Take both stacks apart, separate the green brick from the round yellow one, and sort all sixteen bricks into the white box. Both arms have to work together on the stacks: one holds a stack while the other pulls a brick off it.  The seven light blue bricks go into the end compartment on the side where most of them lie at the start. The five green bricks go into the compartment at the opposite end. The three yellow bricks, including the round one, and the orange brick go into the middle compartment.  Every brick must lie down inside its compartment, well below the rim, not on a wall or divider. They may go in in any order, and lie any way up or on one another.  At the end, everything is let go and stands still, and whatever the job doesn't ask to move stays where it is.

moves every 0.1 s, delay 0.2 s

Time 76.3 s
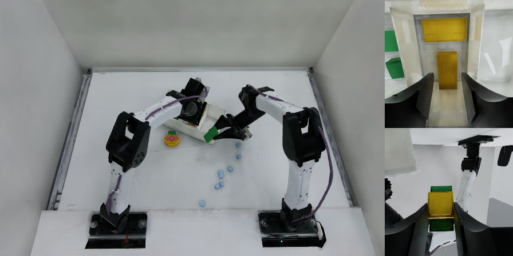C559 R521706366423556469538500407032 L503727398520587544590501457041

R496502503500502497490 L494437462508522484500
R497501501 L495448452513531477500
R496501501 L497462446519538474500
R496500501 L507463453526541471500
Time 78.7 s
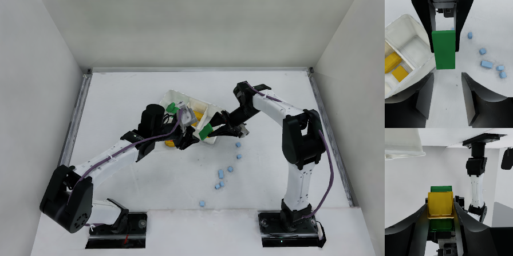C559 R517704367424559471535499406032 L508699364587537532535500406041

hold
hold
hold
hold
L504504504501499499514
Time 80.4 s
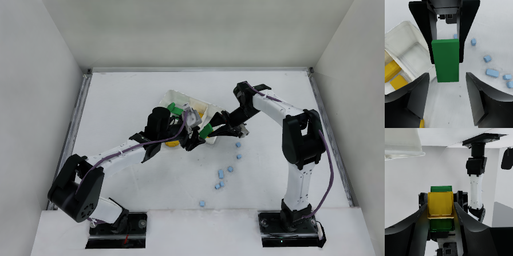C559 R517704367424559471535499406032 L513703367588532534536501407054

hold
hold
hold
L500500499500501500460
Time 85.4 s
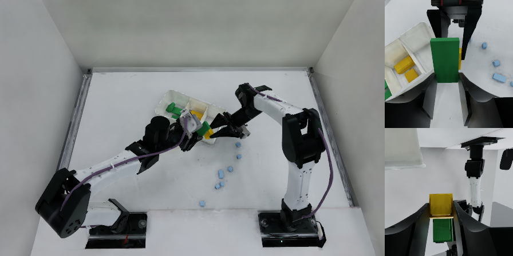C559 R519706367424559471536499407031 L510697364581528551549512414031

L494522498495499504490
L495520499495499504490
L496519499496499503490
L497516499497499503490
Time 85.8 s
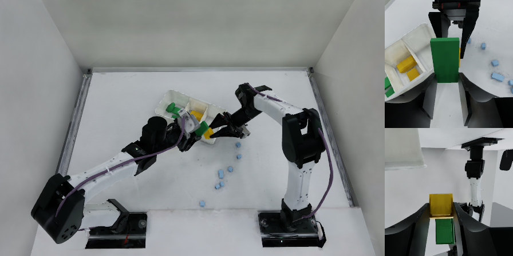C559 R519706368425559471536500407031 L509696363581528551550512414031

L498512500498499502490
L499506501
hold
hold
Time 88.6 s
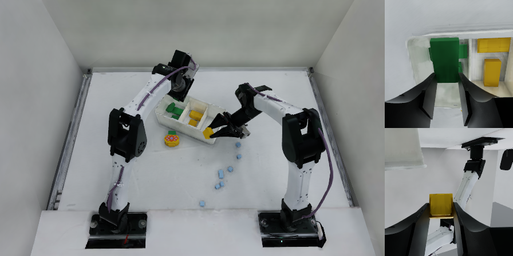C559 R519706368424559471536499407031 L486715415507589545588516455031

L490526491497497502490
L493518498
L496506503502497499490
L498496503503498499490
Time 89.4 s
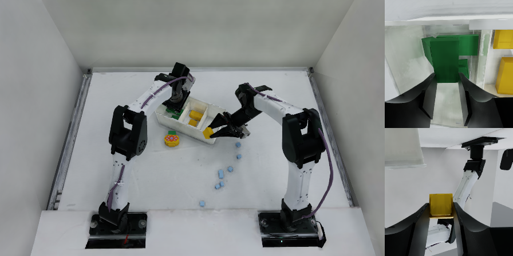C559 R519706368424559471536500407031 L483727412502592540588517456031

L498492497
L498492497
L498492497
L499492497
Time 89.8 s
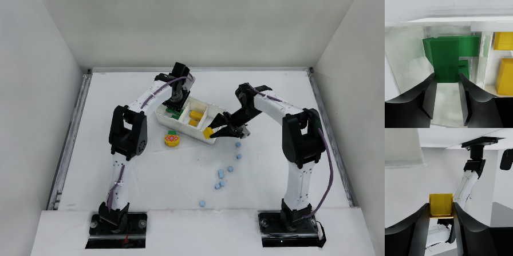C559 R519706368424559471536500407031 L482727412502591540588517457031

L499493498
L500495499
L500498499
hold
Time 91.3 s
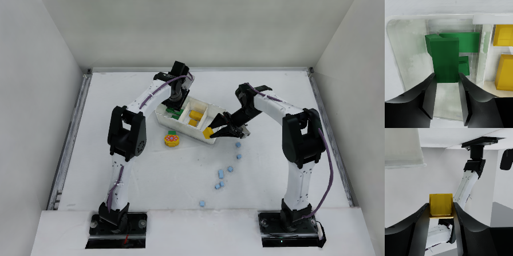C559 R519706368424559471536500407031 L482725411502591541589517457031

R494503515524489482490 L502483500
R492507517531485476490 L504460499
R492514517534483471490 L505439500
R494519520536484468490 L491434484503503488500
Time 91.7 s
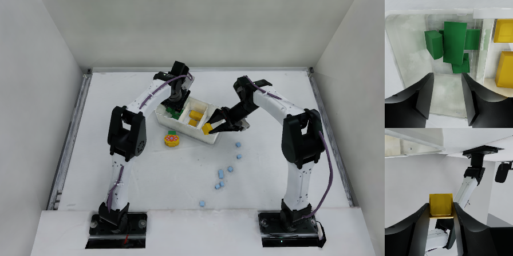C559 R518703371430567477540511409031 L481723410501592539589517457041

R497522525538485466490 L476445465502508479500
R498526529539487465490 L459465442504514471500
R498525534541488465490 L452458445514518463500
R495523542543490466490 L459452457529522460500
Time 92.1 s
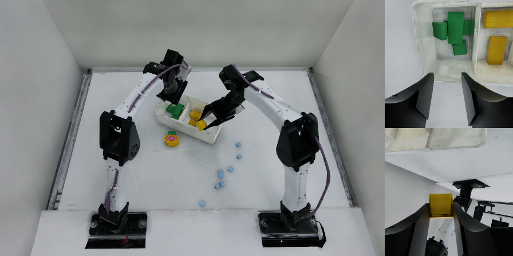C559 R513701374450586495558529424031 L478706404510591541589509456041

R492520550546490467490 L470449464538527461500
R485519562544492470490 L479453473542530468500
R481520570541493473490 L483455476544531475500
R484527562530496479490 L491459489538528483500
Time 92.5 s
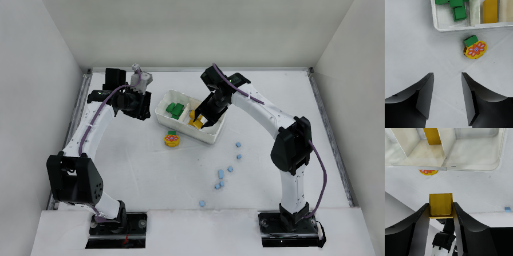C559 R509704379472594522575535445031 L456696384542573554586489450041

R491534548521498485490 L498464495532525488500
R497536533514500489490 L507474502522521492500
R496536526511501493490 L511486501514516495500
R495541521508501494490 L511494500508512496500
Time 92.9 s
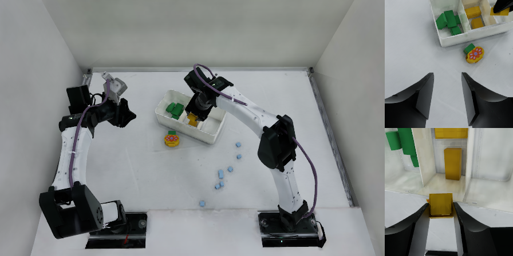C559 R504710391484589542584535458031 L448685380561545565575495434041

R494546519506501494490 L508498500505508497500
R494546517506500494490 L507500500504507497500
R494543516506500494490 L505501501503506498500
R496533514506500495490 L505502500502505498500
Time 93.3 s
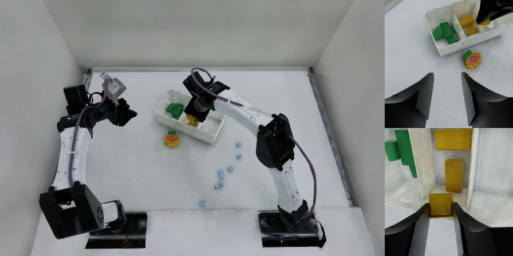C559 R503719394485588545584535459031 L450682380567539563569499428041

R496524513506500495490 L503502501501503499500
R498519512506500495490 L501503501
R499518510505500494490 L500504501
R500518509505500494490 L500503501
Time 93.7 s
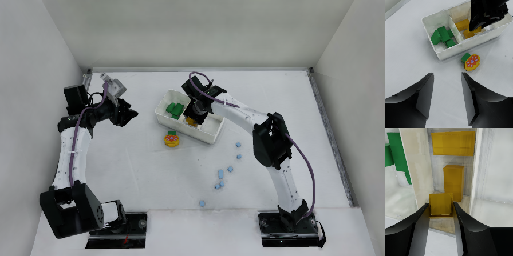C559 R502722395485588546584536459031 L452682380570536562566500425041

R500519509505500494490
R501517508504500494490
R502512506503501496490
R503504504502501497490
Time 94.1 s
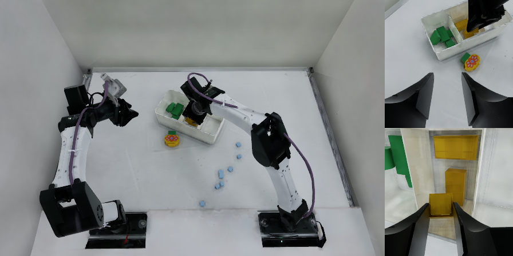C559 R501726396487587548585535460031 L452683380570536561566500424041

R502498503
R501497501
R500497500
R499497500
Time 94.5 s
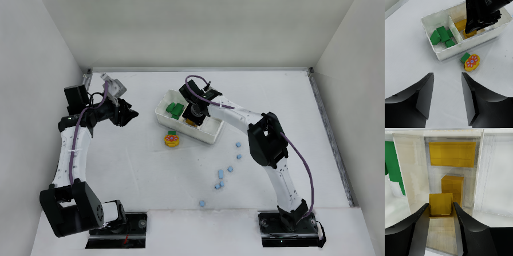C559 R502728398490586550586533460031 L452683380570536561566500424041

R499497499
R499497499
R499497499
R499497499
R499497499
R499497499
R499497500
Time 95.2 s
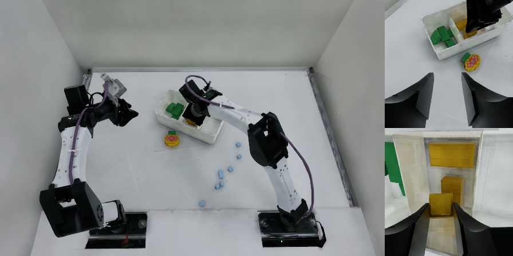C559 R502728398490586550586533460031 L451683380570537561566500425041

R499497500
R499497500500500501514
R499497500500500501510
R499497500500500501509
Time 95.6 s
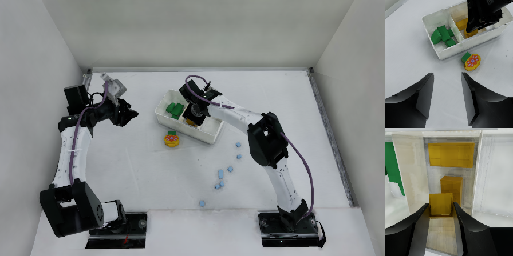C559 R502728397490586550586532460031 L451683381570537561566500425041

R499497500
R499497500
R499498500
R501490499
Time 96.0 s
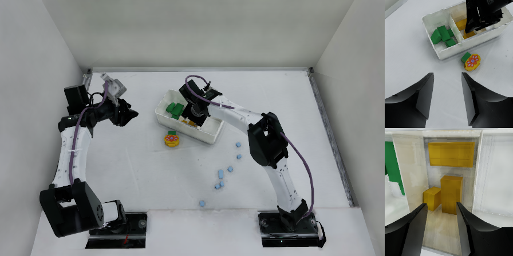C559 R502728397490586549586532460041 L451683380570537561566500425041

R502482499
R505462497
R508445494
R502437485503498497500
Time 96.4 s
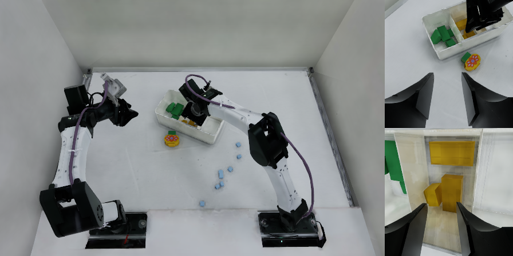C559 R502726397490587549586532460041 L451683380570537561566500425041

R495434475505495494500
R476454461510490486500
R461477449513486479500
R461516450517483472500
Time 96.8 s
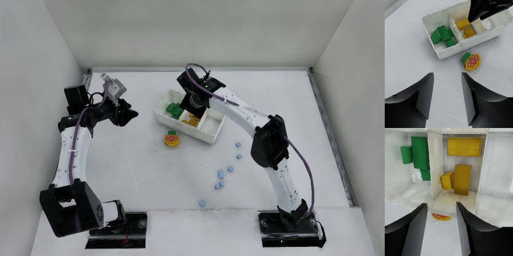C559 R497706394488584553587535466041 L451683380570537561566500425041

R467548460520483468500
R485575482520486468500
R495584500521489471500
R500567513519493479500
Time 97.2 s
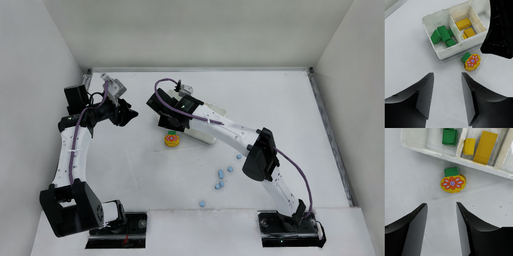C559 R482710373491577563598518492041 L451683380570537561566500425041

R499546516518495486500
R498523515514498493500
R499511511511499496500
R502509508507500496500
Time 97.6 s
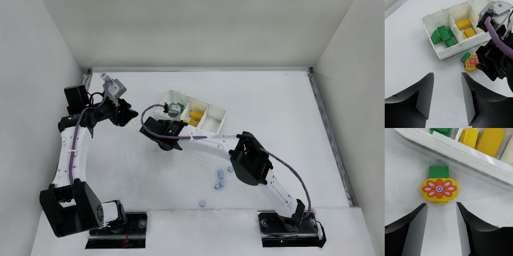C559 R482726374498570571600503500041 L451683380570537561566500425041

R506511507505501495500
R508512505504501495500
R508513504503501495500
R507513502502501495500
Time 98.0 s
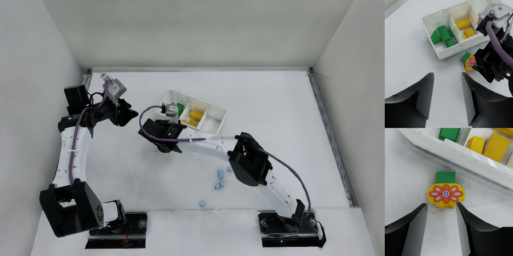C559 R481726376497566575600503501041 L451683380570537561566500425041

R505508502501501497500
R502505501
R501503500
R501502500
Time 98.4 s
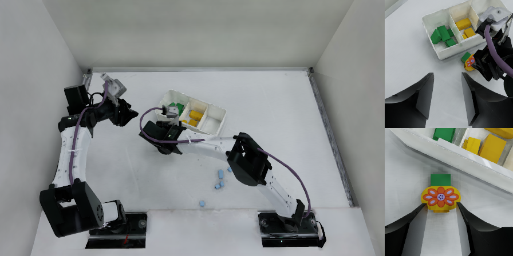C559 R482728377499565576600500501041 L451683380570537561566500425041

R501502499
R500502499
hold
hold
hold
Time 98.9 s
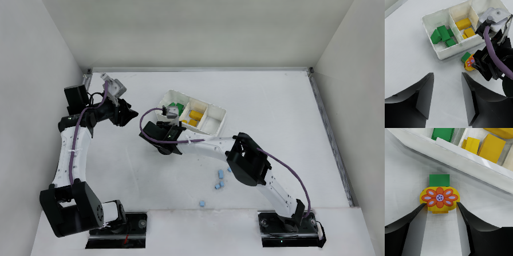C559 R482729377500564577600499500041 L451683380570537561566500425041

R500500500500500500540
R500500500500500500540
R500500500500500500535
R500500500500500500508
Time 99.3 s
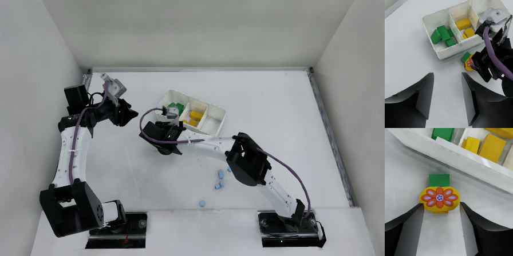C559 R482729377500564577600499500065 L451683380570537561566500425041

R500500499500500500505
hold
hold
hold
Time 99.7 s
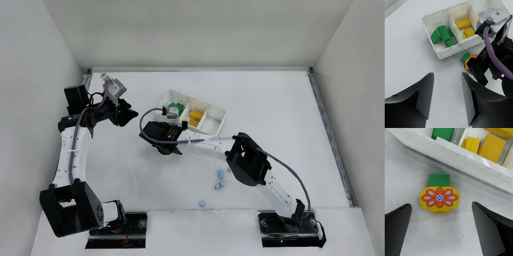C559 R482729377500564577600499500086 L451683380570537561566499425041

R498509503
R497517506500501500500
R497526508
R498530510
R499520509
R499508508
R498498507
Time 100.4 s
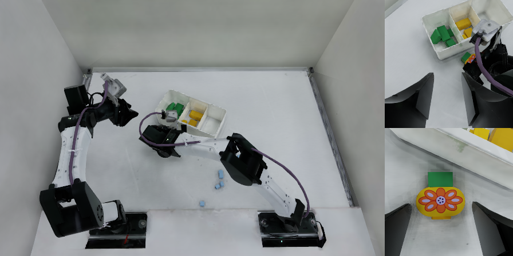C559 R482738377502565576600497500086 L451683380570537561566499425041

R498495507
R500496506
R500496506
R501497505
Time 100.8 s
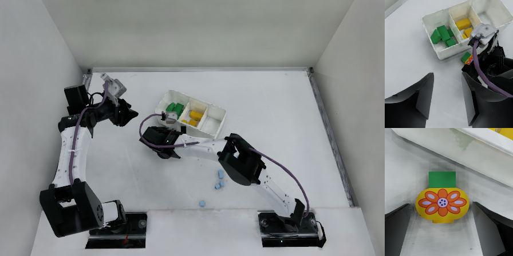C559 R481739378501565576600498500086 L451683380570537561566499425041

R500497503
R499497501
R498498499
R498498499
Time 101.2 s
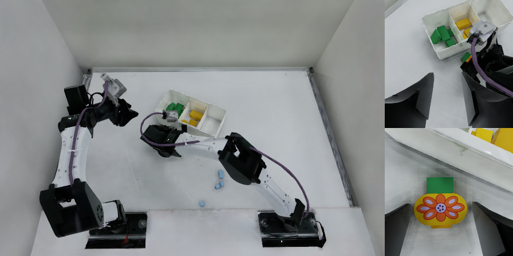C559 R482739379501564577600499500086 L451683380570537561566499425041

R498497499
R498498499
R498498499
R498498500
R499498500
R499498500
R499498500
R499497500500500501460 L500500500500500500514
R499496501500500501460 L500500500500500500514
R499496500500500500460 L500500500500500500511
R499496500500500500460
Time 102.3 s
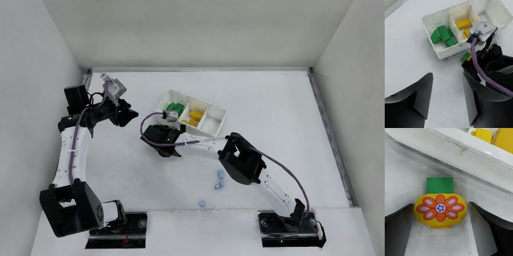C559 R482739379501564577600499500070 L451683380570537561566499425048

R498487500500500500460 L508495501498501499500
R499478500500500500460 L516490502495501498500
R504461492500495504490 L535483506485502495500
R511449483500490508490 L551475511477503493500
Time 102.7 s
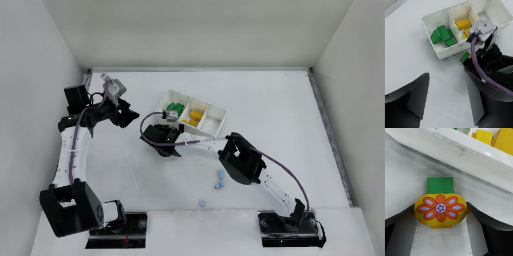C559 R481738379501564577600499500064 L452683380570537561566498425054

R520442470504482514490 L555479514466504491500
R520435464510475521490 L551491510457504490500
R515435471518470525490 L543505505449502490500
R508439480524466526490 L540513499445502490500
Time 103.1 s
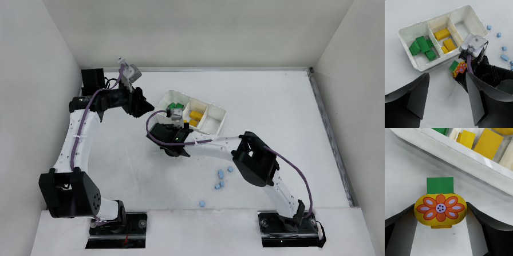C559 R488728373492565575600503508064 L468676384578542546558479421054

R502440498532465524490 L544516491447503491500
R503440512537465522490 L549515486451503491500
R504437527542470519490 L545513482465503493500
R504434531545473517490 L538510482479501494500
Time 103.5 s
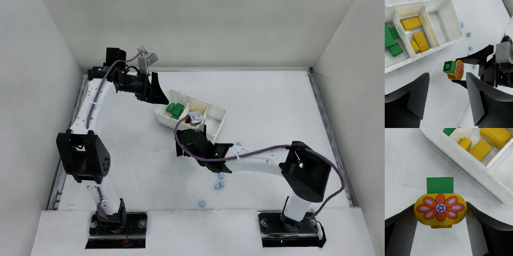C559 R497715366458547577591517538064 L480682388582553521553441440054

R498439523540477514490 L522501488490500496500
R496446513535481511490 L512497494496499496500
R493459503524486508490 L505490498501500497500
R492473497516490506490 L504490499502500497500
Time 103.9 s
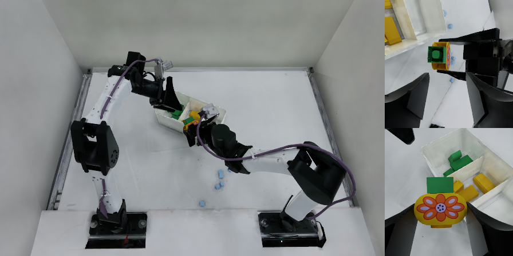C559 R503702378438513577578510561064 L491688384584554506551425457054

R493486494509493503490 L503490498502501497500
R495494494505495502490 L503490498503501497500
R497499494503496501490 L503491497503501497500
R498500495502496501490 L503492497503501498500
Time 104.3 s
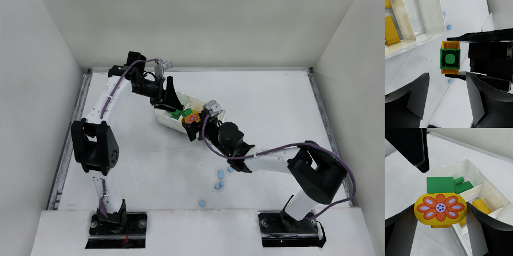C559 R501695378433502574574506567064 L491688384584553507551425458054

R498501496502497501490 L502494497
R499500497 L502497499
R499500498
L500502500
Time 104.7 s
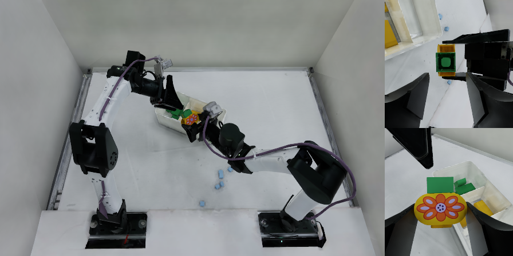C559 R500695377431499572572505569064 L491685383586551508549425455054

R500503501 L500502500
R500504501 L500502501
R500504501 L500502501
R500503500 L500502500
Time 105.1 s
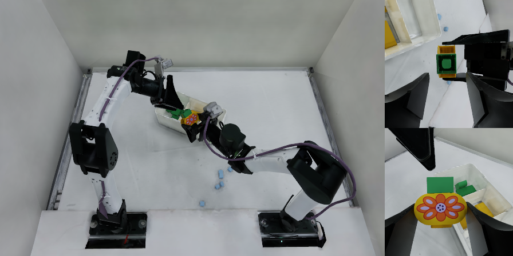C559 R500695377430498572572505570064 L492685383586551508549425455054

L500502501
L500502501
L499502501
L499502501
L506508500
L512514499
L518519497500499501500
L521521496
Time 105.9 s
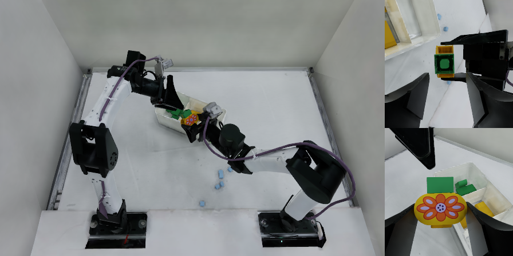C559 R500695377430499572572505570064 L492685383586551507548425455054

L513512501502498502500
L505501505505497502500
L499494508506497501500
L497494507505497501500
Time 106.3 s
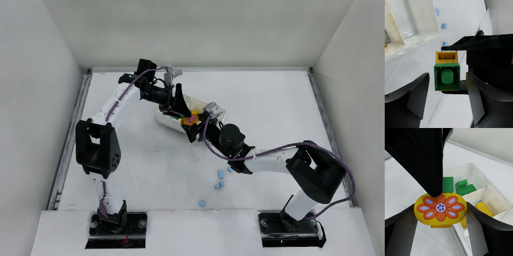C559 R500695377430499572572505570064 L499692380586551503547423457054

L496494505505497502500
L496495504504497502500
L496495504504497502500
L497497503503498501500
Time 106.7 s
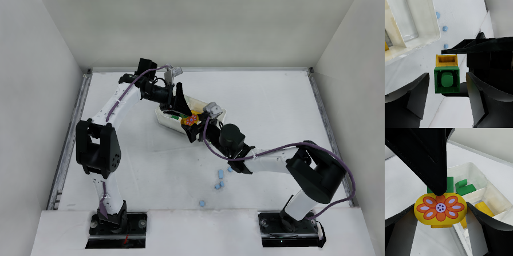C559 R500695377430499572572505570064 L499692381586551504548424456054

L498500502
L499503501
L499505499
L500504499
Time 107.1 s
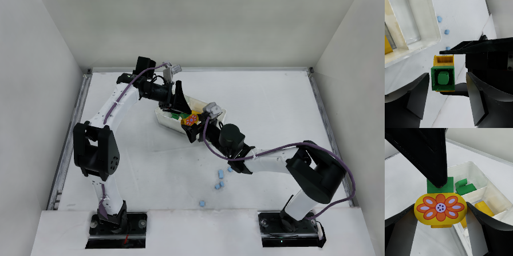C559 R500695377430499572572505570064 L498690382585552508549426454054

L500503499
hold
hold
L500501500499500500460
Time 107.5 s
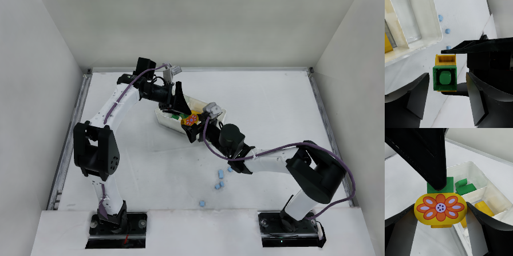C559 R500696377430499572572505570064 L498691382585552508550426455054

L500501501499500499460
L499501501499500500460
L500501500499501499470
L501500499502501502470
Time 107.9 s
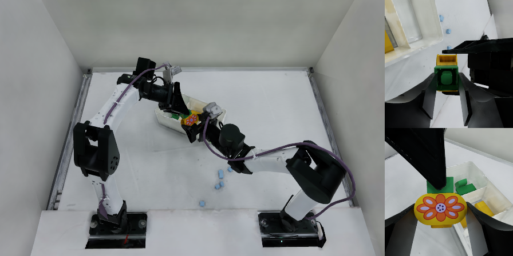C559 R500695377430499572572505570064 L498691382585553508550426455031

L501499500505501505470
L500498500508501508490
L498497501512501511490
R500497501 L496492504513501511490
R500495501 L493487507512501510490
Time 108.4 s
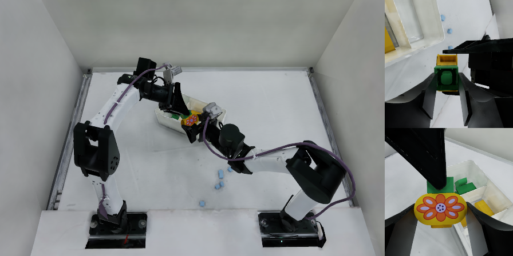C559 R500696377430500572572504570064 L498692382583555509552428454031

R500495501 L488481509509501508490
R499495500 L484476512507501505490
R499496500 L487481509505501504490
R499496500 L490493506501501503490
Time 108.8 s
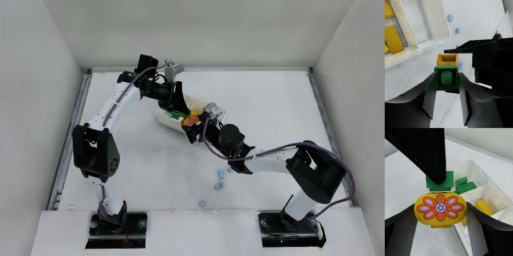C559 R500697376430500572572504570064 L497688383579560513556437447031

R500496501 L494505502498501503490
R500497501 L498507501498501502490
R500498501 L498504503
L499503504
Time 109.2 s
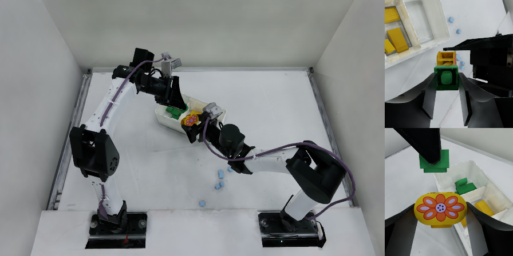C559 R500696376430500572572505570064 L495684384579560515557439445031

L499502504
L499502504
L499500503
L499498501
